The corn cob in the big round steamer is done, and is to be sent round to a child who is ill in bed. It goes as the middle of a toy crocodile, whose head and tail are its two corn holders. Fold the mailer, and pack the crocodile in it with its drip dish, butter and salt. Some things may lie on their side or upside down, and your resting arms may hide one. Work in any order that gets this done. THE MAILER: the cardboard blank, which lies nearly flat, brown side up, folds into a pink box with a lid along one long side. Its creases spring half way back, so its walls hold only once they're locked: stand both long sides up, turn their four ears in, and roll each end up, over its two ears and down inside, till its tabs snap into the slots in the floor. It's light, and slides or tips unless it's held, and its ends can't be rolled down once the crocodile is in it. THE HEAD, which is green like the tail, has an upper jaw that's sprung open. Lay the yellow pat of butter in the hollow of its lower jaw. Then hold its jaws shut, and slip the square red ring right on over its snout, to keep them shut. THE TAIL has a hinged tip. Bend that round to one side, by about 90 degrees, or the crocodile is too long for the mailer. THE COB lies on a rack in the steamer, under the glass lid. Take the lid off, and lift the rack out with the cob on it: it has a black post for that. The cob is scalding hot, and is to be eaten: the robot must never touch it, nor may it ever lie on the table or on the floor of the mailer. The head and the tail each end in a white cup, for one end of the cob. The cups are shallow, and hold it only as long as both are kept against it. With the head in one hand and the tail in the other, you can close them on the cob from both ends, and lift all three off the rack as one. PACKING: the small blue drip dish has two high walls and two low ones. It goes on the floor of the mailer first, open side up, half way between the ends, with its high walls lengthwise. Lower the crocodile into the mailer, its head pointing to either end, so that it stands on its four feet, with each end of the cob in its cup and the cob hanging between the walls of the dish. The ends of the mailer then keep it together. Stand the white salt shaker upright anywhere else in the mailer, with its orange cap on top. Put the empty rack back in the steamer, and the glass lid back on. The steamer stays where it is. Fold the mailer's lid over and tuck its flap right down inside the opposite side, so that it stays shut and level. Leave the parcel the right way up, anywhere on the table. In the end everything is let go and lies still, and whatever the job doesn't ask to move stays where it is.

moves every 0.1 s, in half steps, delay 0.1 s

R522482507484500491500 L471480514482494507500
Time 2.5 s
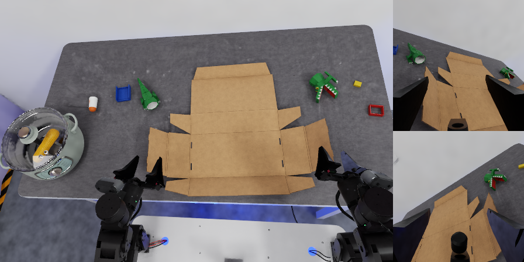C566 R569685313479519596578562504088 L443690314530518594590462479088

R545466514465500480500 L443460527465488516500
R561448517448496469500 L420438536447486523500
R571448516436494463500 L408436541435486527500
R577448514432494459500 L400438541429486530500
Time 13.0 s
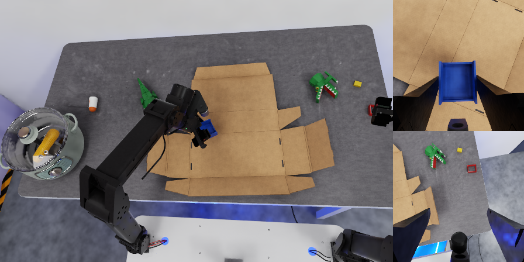C566 R602661323509590543596503473088 L486712339541589517536502407056

L593558441502548494490
L585554446502544494490
L564550461502532494490
L547550472502524494490
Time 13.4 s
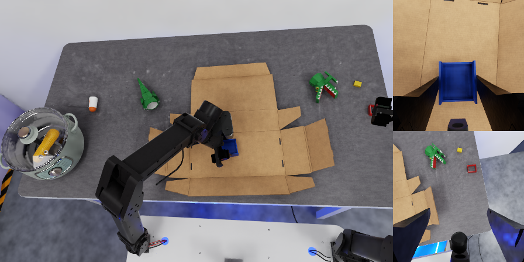C566 R602661323509590543596503473088 L504726326546589504505502400056

L523544487502512494490
L512538495500506496490
L506518500
L504506500
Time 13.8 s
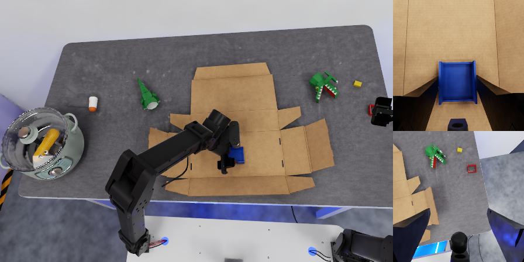C566 R602661323509590543596503473088 L507733325548588502500502400056

L500506498
L500506496
L500504498
L500504498
L500506496
L500504496
L500504496
L500506496
L500506496
L500504498
L500504498
R481528487493496510460 L500506496498502500514
R463558474485490519460 L500506496498502500514
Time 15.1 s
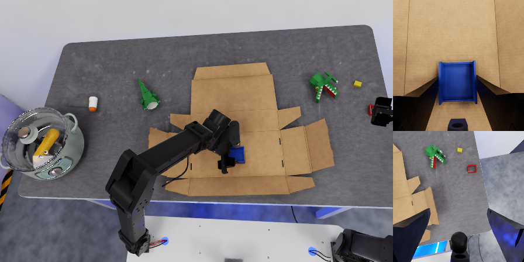C566 R601662322508590542596503474081 L507733325548588502500503400056

R438584461480482531467 L500504496498500500511
R426596456480478537486
R420602454480476541495 L484468499
R418602456482476543500 L468442500498498498500
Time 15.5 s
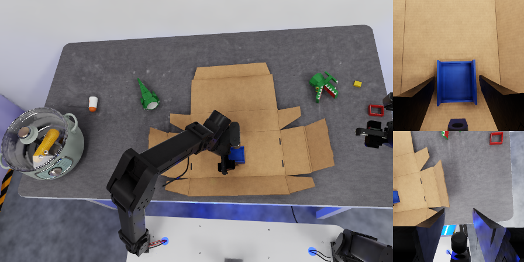C566 R590680314487595527596519481042 L507733324548588501500502400068

R418598456484476543500 L447414487484480501500
R420594458486476543500 L439402473470462502500
R428584464488478541500 L428400458460450502500
R436574467492478536500 L417408452456446502500
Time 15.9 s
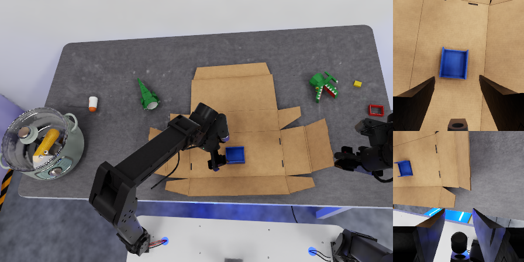C566 R574704303455589508589545490041 L496716322546589500519490402068

R447560475494482530500 L405424445452440502500
R455548478495484526500 L397436439452436502500
R472524491499492518500 L390464434452432500500
R486504499501496510500 L388484432452428498500
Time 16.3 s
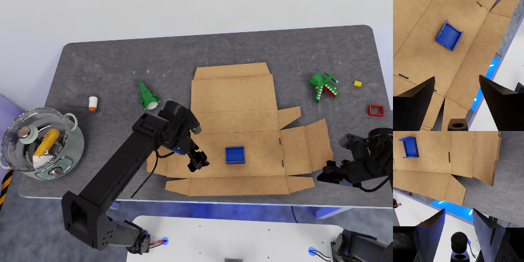C566 R566714299443582499582557495041 L479704314546589496552469420068

R492494502 L393504435454428496500
R494494500 L401514439458430494500
R494494498 L417528448466438494500
R494496498 L432536457472444491500
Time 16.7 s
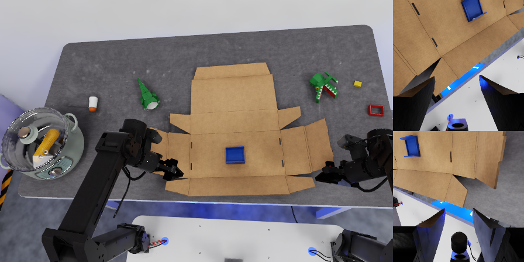C566 R566715299442581500581558496041 L456707303550586494581451469068

R492496498 L448534467478452491500
R494494498 L457528474482458493500
R494494498 L477512487490476495500
R494494498 L494498494496492496500
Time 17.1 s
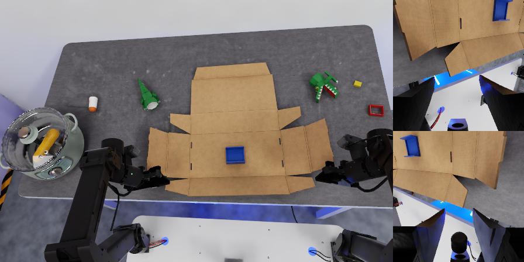C566 R566715299442581500581558497041 L447713299553585497584447496068

R494494498 L502492498
R494494498 L504492498
R494496498 L504492498
R496498498 L504492498
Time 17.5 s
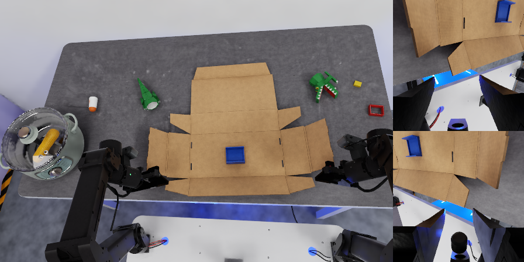C566 R565714299441580499580559496041 L447714299554584497584446498068

L504492498
L504492498
L502494498
hold
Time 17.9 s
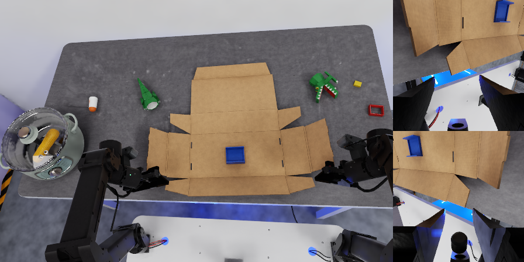C566 R565714299440580499580560497041 L447713298555584497584445498068

hold
hold
R496524500 L502522502502500500472
R490550501 L506548502502500500472
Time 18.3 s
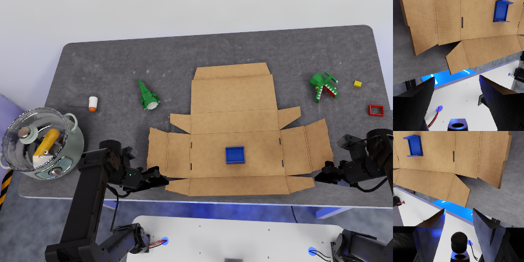C566 R564715298440580499580560497041 L447714298555584497584445498056

R490564505 L508564502500500500484
R492564508 L510566503
R484540509 L518542503
R476518507 L526518503
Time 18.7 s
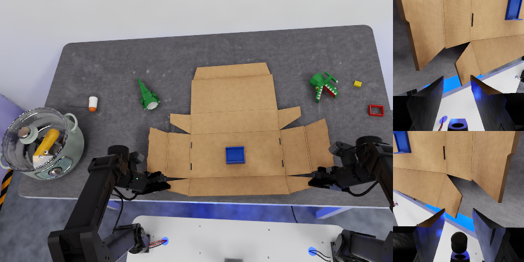C566 R562726298440580498580560497041 L450725298555584496584445498041

R465482520 L537482516
R458454532 L543458526
R446446535 L554448531
R437454527 L561454525
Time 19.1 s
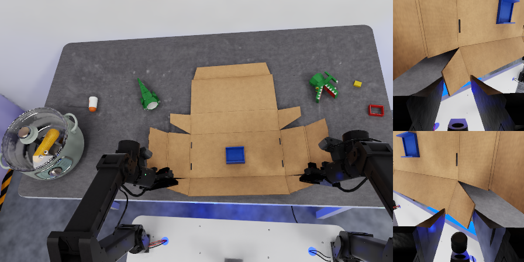C566 R555721302441581499581559499041 L456720301555584497584445496041

R431468520 L569468516
R429476516 L571480514
R453486512 L547490512
R483494511502506500500 L518498509502494502500
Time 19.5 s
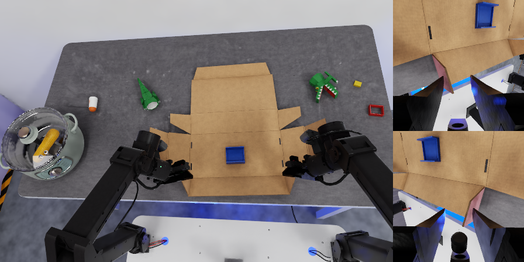C566 R542716304440580497580560498041 L469714303555584496583445497041

R499500510 L502500508
R503458512 L498460508
R507416512 L494418508
R518436535508502498500 L484438535506500500500
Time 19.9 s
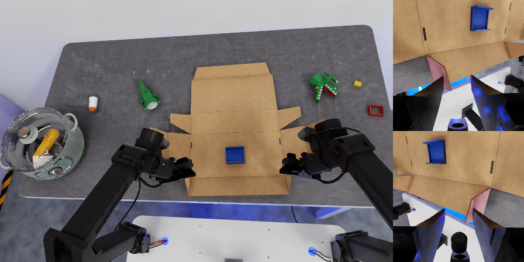C566 R541707306440580500580560497041 L471706305555584498584445498041

R529484555508500498500 L471486554508500502500
R529510553508500496500 L473510551508500504500
R527512559512498497500 L477510557512502501500
R530514569516498497500 L474514569516502501500
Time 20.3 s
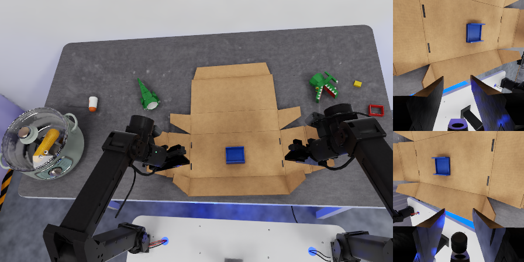C566 R545705314440580502580560498041 L467704313555584501583445497041

R532520576516500497500 L472518576516502501500
R532520576516500497500 L472516576518502501500
R532520578516500497500 L474518575518502501500
R532520576516500499500 L474518575516502501500
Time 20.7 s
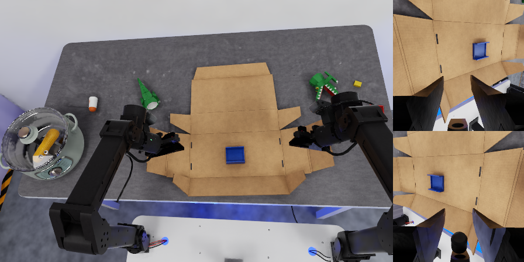C566 R551709329440580509580560503041 L461708328555583508584446493041

R532518576516498499500 L474518575516502501500
R532518576516498499500 L472516576516502501500
R532518576516500499500 L472516576516502499500
R532520576516500499500 L472518576516502499500
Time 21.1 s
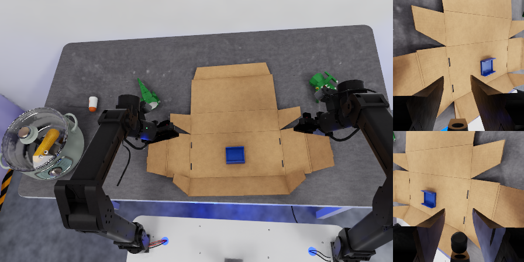C566 R556712341440579515580559508041 L456711340555583514584446489041

R532520576516500499500 L472518574516502501500
R530520577516500499500 L474518573516502501500
R530526575514500499500 L474524573516502501500
R530532573514500499500 L476530573516502501500
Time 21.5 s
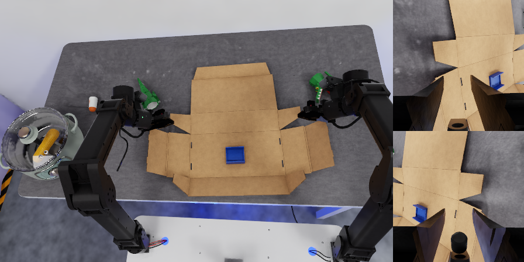C566 R562715356440577522580558513041 L451715355555581521583447483041

R525530561512500497500 L479528561512502501500
R510548538508500498500 L492544536508502500500
R499566520 L503564516
R495578512 L508576508
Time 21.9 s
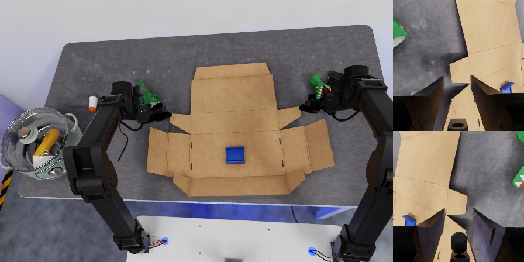C566 R564724363441576525580557516041 L448723363555580525583448480041

R485552511 L518550507
R477524511 L526522507
R466482508 L538482502
R462454500 L542456494
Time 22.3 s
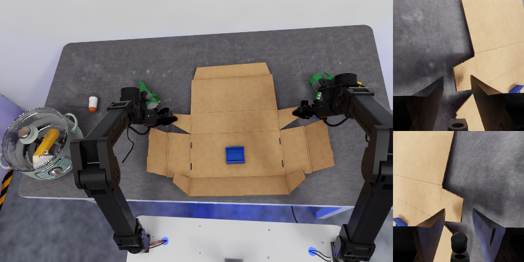C566 R560730363440576525580558517041 L453729363556579525583448479041

R450442499 L552444491
R442448499 L560450493
R436468499 L568468495
R436480503 L568482498
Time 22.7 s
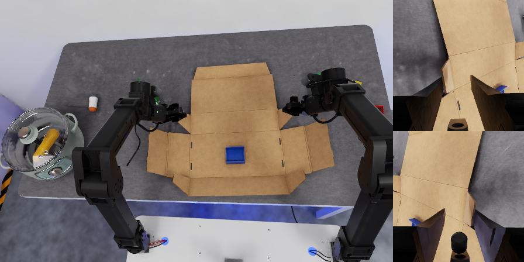C566 R549720362440576525580557517041 L464719361556579525583448479041

R454490506 L548492502
R480494509 L520496505
R501496510 L502498508
R505472510 L496474508
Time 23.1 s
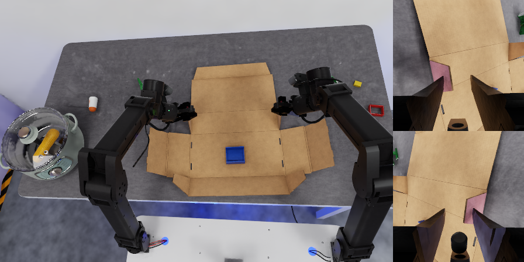C566 R541718361441577524580557516041 L471717360555580524583448480041

R507448510 L496450508
R507434510 L494436506
R508436506 L494438502
R508466504 L494466500
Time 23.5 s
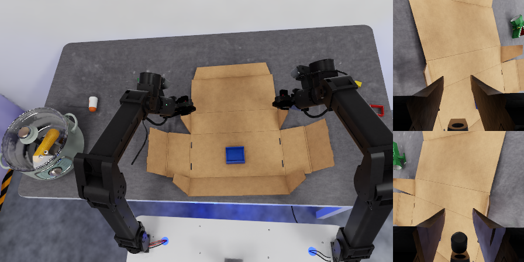C566 R541706362441576526580557517041 L471706361555579525583448480041

R506490504 L496492500
R506504504 L498506502
R506504506 L498504504
R504504508 L498504504
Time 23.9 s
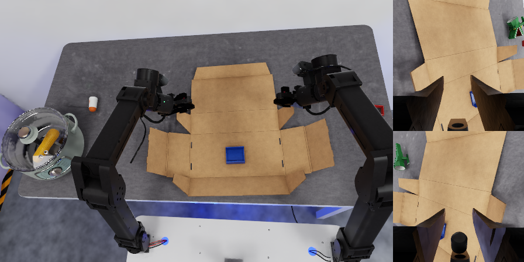C566 R542705362441576525580557516041 L471704361555579525583448480041

R504502508 L498506504
R504502508 L498504504
R504502508 L498504504
R504502508 L498504504
R504502508 L498504504
R504502508 L498506504
R504502506 L498504504
R502504504 L498504504
R502504502 L498504504
R502504502 L498504504
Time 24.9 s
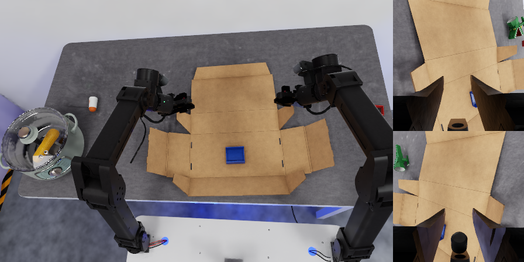C566 R542704362441576526581557516041 L471704361555579525583448480041

R502504502 L498504502
R502504502 L498504504
L498504504
L498504504
R487510473501490486500 L499506522514512491539
R471516445501482472500 L498508542527526479539
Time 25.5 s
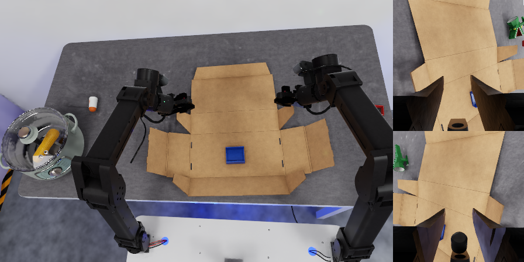C566 R542705362442577526581556516041 L471704361556579525583448478047

R453520410504468456500 L499508558542540468525
R447520395507460448500 L503506564552548465507
R448520387511454441500 L505502560554546467500
R450518384515452439500 L507496556554540469500
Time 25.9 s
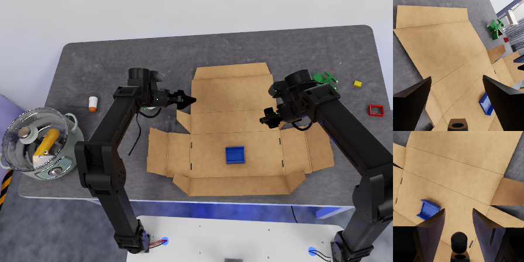C566 R532709345461590518588531536041 L470707371576560527564443449079

R452516384523448439500 L506492546549532473500
R452516386527444441500 L504494538543526478500
R452518390533440442500 L503494520527516487500
R452520392537438446500 L502496508512508493500
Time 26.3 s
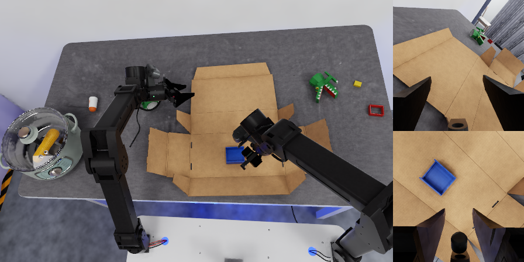C566 R518714319494597525568486572041 L470707379589538525543453423079

R453520400542438452500 L502496502
R451520406546438458500
R456522418546444466500
R460526430544448470500
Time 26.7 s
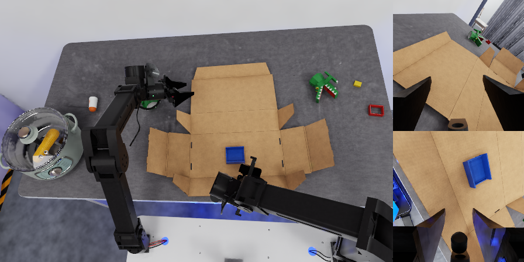C566 R509719300505588547530454584041 L471706380589537525541454421079

R472532463537464478500
R479534487531474484500
R491530516520488493500
R495528528510496497500
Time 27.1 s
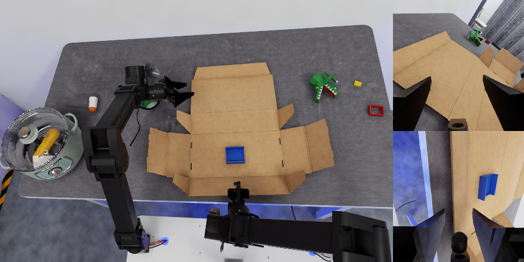C566 R503727293503575566502434575041 L471706380590537525541454421079

R499514524
R501504510
hold
hold
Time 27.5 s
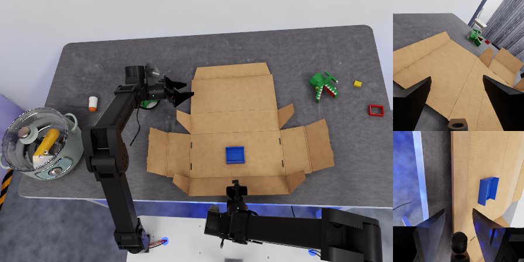C566 R502729296503574567502433574041 L471706380590537525541453421079

R504498500
R504498500
hold
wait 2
R502494504500500500492
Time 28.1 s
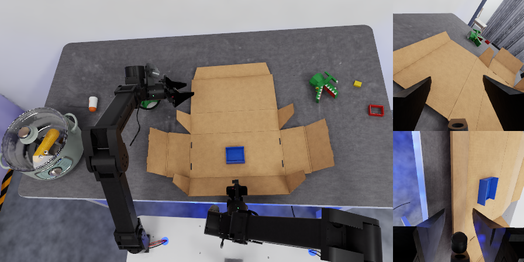C566 R503729296503574567502433574041 L471706380590537525541453421079

R503488510500500500492
R501482514500500500484
R499480514500500500484
R498488508500498500484
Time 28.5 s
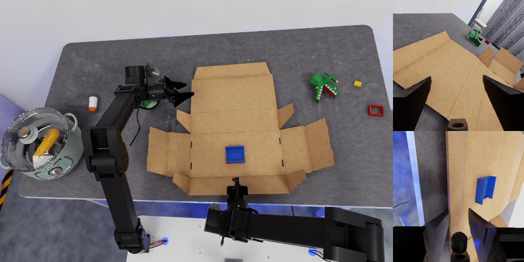C566 R503727298503574567502433574025 L471706380590537525541453421079

R500494504498498502487
R500496502498500502489
R498496502500500502492
R498496500500500502495
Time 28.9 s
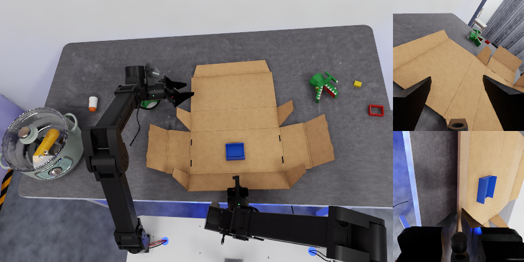C566 R503726299503574568502432574005 L471706380590537525541453421079

R498500498
R498502496
R498502496
R496502496
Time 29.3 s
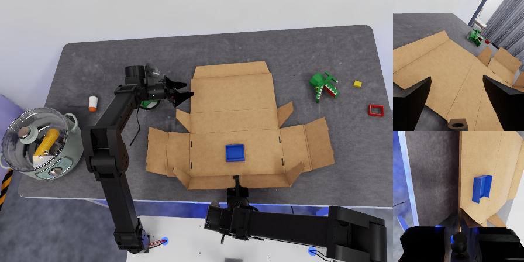C566 R503726299503573568502431573002 L471706380590537525541453421079

R496502496
R498502496
R498502496
R498502496
R498500496
R498502496
R497498512482500501499
R497492528470502502499
R500490536462502502499
R500492536460502502499
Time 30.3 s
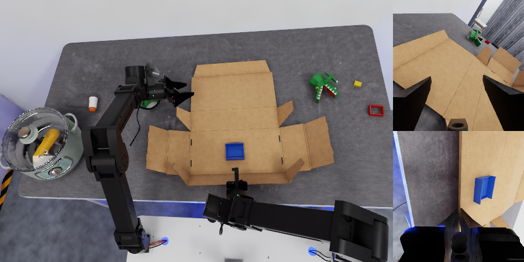C566 R503725303504581559503441581002 L471706380590537525541453421079

R500494534460502502499
R500498534462500502499
R502498532462500502499
R500498530462500502499
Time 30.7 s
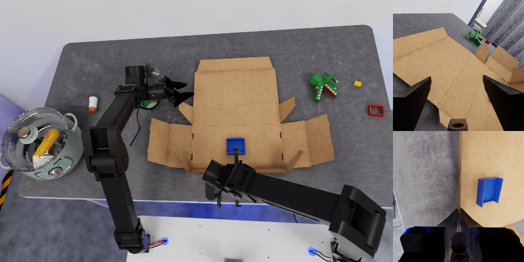C566 R503723310504592538506462592002 L471706380590537525541453421079

R499500518474500501499
R501504512474498501499
R499502512474498501499
R499502512474500501499
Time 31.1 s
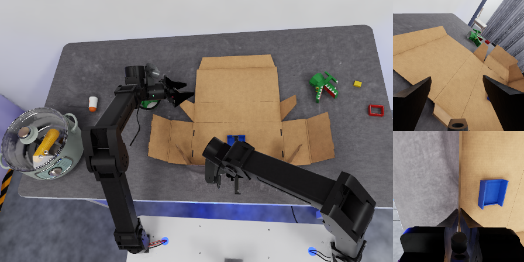C566 R504722315503598522507478597002 L471706380590537525541453421079

R498504506482500501499
R500504504484500501499
R500504508482500501499
R501504510480500501499
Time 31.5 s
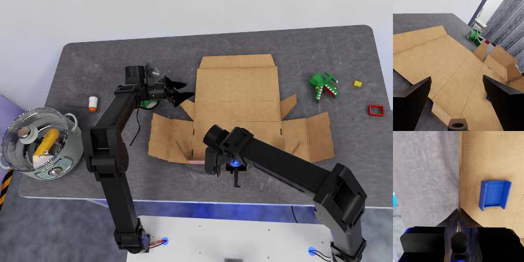C566 R503722318503599510508490599002 L471706380590537525541453421079

R501504510480500501499
R500504508484498501499
R502504502490498501499
R502506498
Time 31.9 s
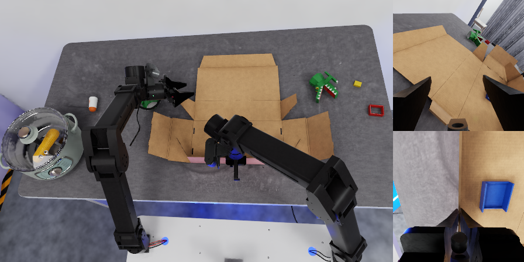C566 R504722320502600502508498600002 L471706380590537525541453421079

R500506498
R500506498
R500506498
R500506496
R500506496
R500504498
R500504498
R500506496
R500504496
R500504498
R500506496
R500506496 L504524508500502500500
R500504496 L509548516500504500500
R500504498 L509566512
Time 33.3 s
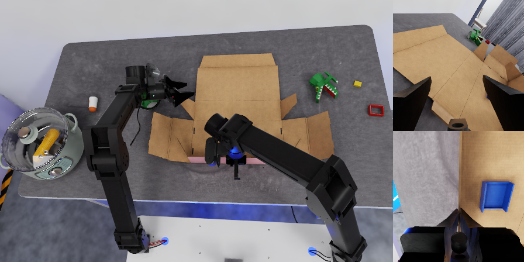C566 R504722320502600501508498600002 L471709381590537524540453421079

R500506496 L506566504
R500504496 L503536482
R500504498 L500514460
R500506496 L497476450504504500500
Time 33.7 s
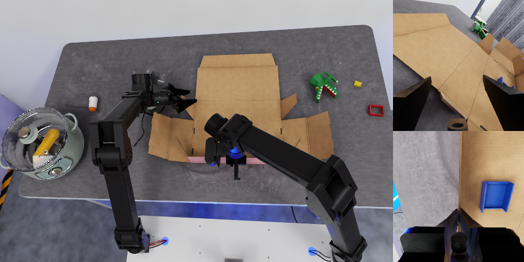C566 R504722320502600501508498600002 L471720378590538522540452422079

R500504496 L497450450506506500500
R500504498 L495450440504506500500
R500506500 L494460430500508498500
R500506502 L494478422508516500500
